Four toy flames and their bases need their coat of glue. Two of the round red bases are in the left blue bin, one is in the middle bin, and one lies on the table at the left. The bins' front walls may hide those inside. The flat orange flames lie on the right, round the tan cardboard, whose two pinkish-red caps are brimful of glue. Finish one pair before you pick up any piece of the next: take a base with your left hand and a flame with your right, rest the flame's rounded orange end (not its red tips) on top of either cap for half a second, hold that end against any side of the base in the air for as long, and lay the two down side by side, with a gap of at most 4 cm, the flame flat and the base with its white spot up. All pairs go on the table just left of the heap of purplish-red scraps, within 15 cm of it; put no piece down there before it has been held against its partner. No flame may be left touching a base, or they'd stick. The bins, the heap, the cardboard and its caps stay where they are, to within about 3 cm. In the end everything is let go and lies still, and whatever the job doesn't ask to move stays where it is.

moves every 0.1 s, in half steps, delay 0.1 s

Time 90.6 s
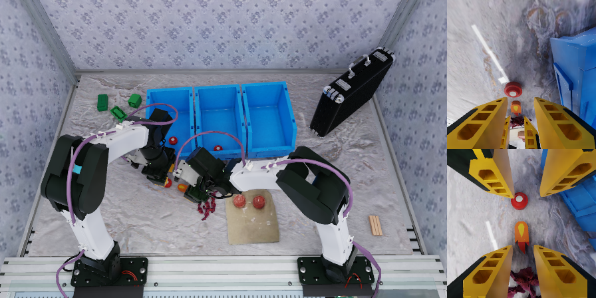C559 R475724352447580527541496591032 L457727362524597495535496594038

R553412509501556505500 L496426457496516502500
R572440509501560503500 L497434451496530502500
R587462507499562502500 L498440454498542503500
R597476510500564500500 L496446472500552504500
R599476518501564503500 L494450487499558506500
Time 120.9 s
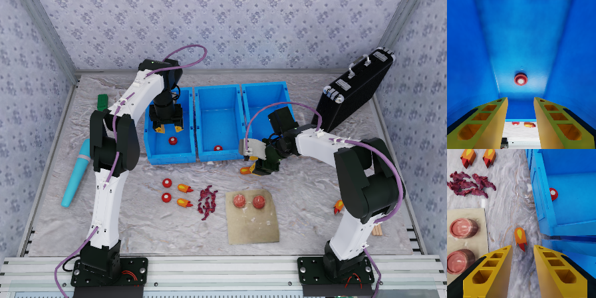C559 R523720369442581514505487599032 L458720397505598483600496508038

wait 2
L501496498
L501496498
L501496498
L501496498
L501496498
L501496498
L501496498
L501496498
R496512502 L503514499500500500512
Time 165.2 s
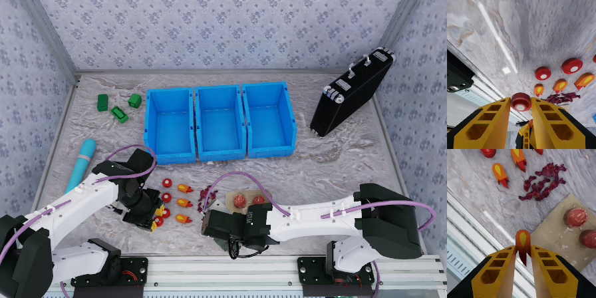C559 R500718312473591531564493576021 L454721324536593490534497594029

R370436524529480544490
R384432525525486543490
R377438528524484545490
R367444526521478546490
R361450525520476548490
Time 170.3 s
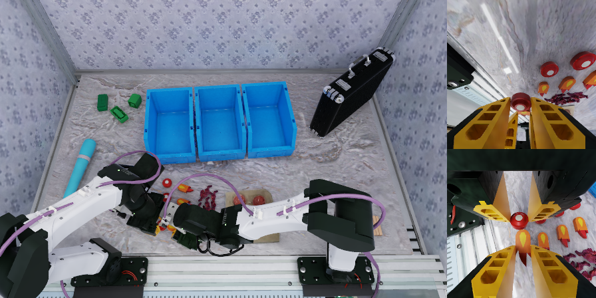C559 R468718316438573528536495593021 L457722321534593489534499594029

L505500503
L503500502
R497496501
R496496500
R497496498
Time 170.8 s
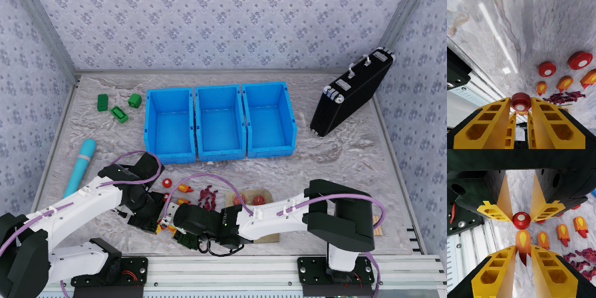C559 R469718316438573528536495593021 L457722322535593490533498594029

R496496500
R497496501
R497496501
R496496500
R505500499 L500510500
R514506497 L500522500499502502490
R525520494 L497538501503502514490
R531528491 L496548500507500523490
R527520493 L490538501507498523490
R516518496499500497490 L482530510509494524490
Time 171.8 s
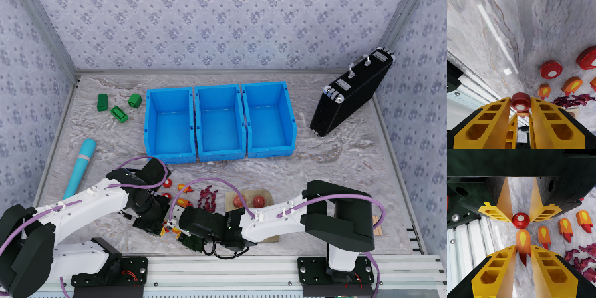C559 R472723315438573528536495593021 L460728320532594489537498593029

R508516498498500496490 L476522516510492522490
R511526497497500493490 L475522510509494524490
R515534495496500491490 L474520508507494523490
R518542494495500485490 L473518507506494520490
R519546495494500482490 L473516507506494518490
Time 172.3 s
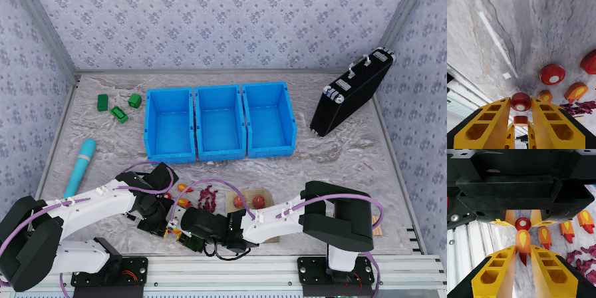C559 R471723316436572528536496593021 L460730322528596493536497593029

R519546495493500481490 L471516506504496516490
R518538494494500482490 L474514505502496515490
R516534493493500484490 L474516505502498515490
R515530495494500487490 L472520504502498515490
R512528496494500487490 L472516504502498515490
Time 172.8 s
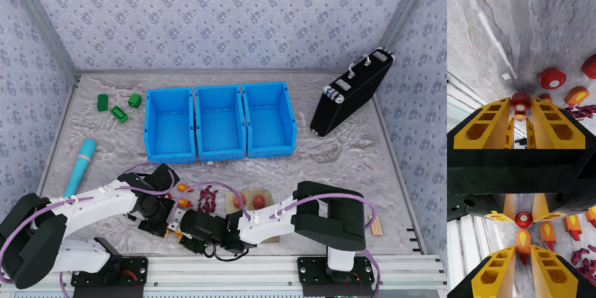C559 R472727315439574528536495593021 L460732322527596493535496593029

R512524496496500488490 L472512504502498515490
R512520496495500490490 L474508505503498514490
R509516496495500490490 L474508505503498514490
R509516496496500491490 L472508504503498514490
R511516497496500491490 L476506502503498514490
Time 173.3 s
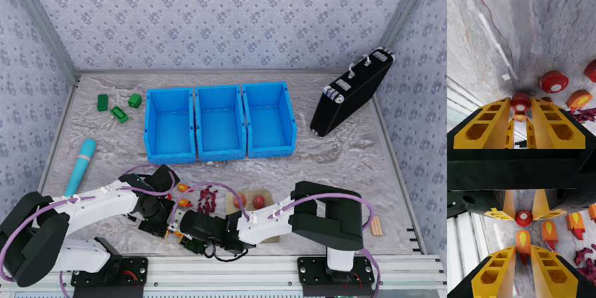C559 R472728315439575527536495593021 L459733322526596494535496593029

R512516496496500491490 L479504499501498510490
R511512497496500491490 L485502498500498507490
R510510499497500493490 L490502494497500505490
R507506500 L493500493
R507504500 L494500494
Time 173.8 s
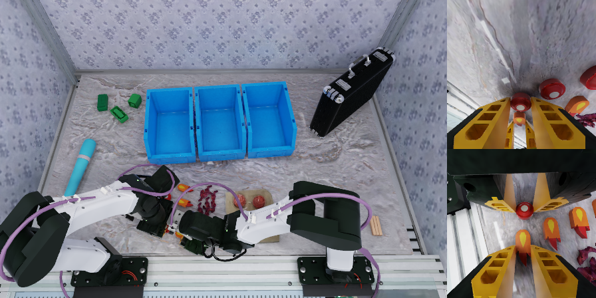C559 R473729315442577526535495594021 L457734323522598496535496593029

R504504500 L498500496
hold
hold
hold
hold
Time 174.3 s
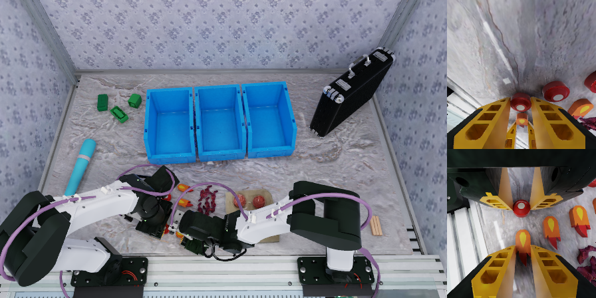C559 R473729315442577526535495593021 L456734322520598495535498594029

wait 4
L503498502
R503502499501500498514 L503498502501500498514
R503502499501500498511 L502498501501500498509
R502502501501500498510 L502498501501500498508
hold
hold
hold
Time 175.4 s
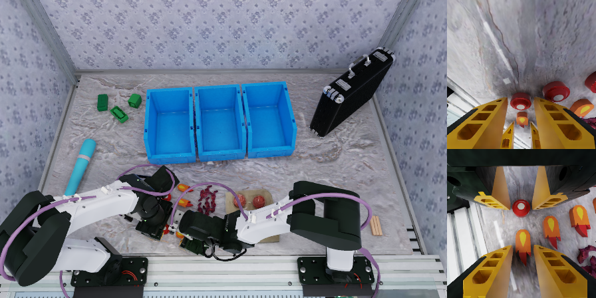C559 R473730315443578526535495593032 L456734322520598495535498594038

hold
R504480498 L505478503
R508458495 L507458507
R526420488 L501424514
R542384481 L491402518
R560372475500500507500 L458404512
R578390468500500507500 L432418500495502504500
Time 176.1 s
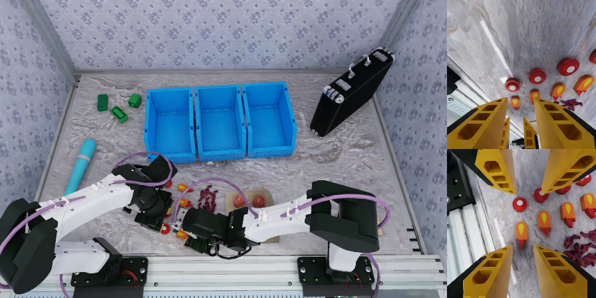C559 R478717314442577526536496593032 L457721328523597499533493594038

R579438466 L427444488491504506500
R572468471500500493500 L442460483490508505500
R543484484501502494500 L470476484493510503500
R524486491 L487484487495510501500
R514486497 L499488490498508499500
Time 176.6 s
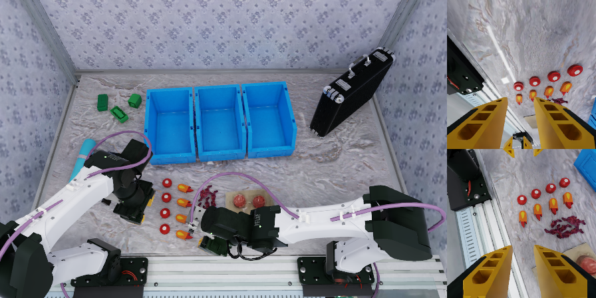C559 R488710309444579524534497594032 L446714327520598495533498594038

R508484498 L502490497
R506482501504502505500 L503490499
R504480500504502505500 L504490500
R502482501504502505500 L504492500
R500488500 L504494500
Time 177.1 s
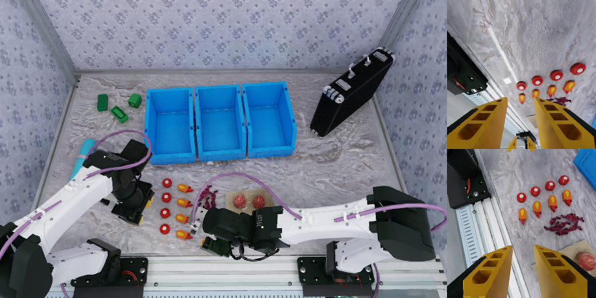C559 R489709309443578525535496594032 L446713327520598495535498594038

hold
hold
hold
hold
hold
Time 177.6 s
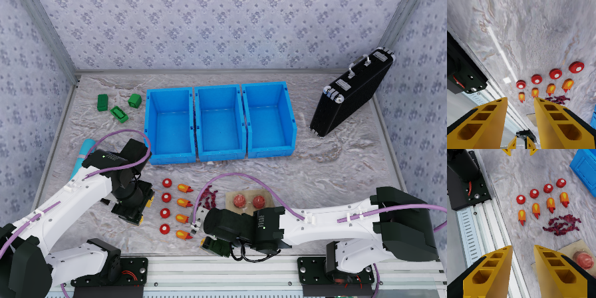C559 R489708309443578526536495593032 L446712327521598495535497594038

hold
hold
hold
hold
hold
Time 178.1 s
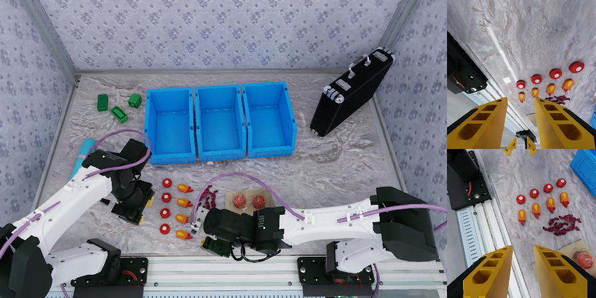C559 R489708309443578526536495593032 L446712327521598495535497594038

hold
hold
hold
hold
hold
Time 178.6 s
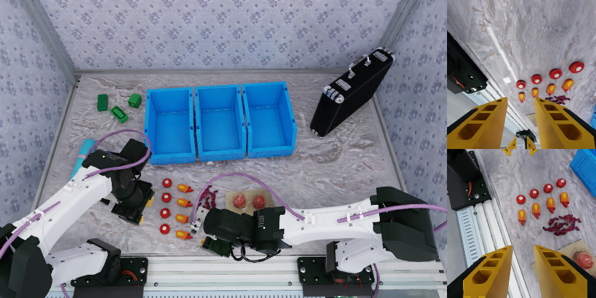C559 R489708309443578526536495593032 L446712327521598495535497594038

done
